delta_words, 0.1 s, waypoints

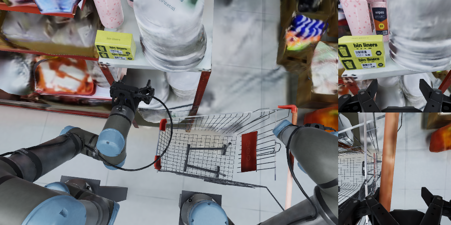R 618 1198 180, 0 100 9, 99 1 -11, 88. L -116 845 382, 19 43 88, 98 -1 -20, 88. Camera 893, 0 96 29, 100 0 0

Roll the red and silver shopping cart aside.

R right 18 near 2 tipaway 0 L right 1 tipaway 0
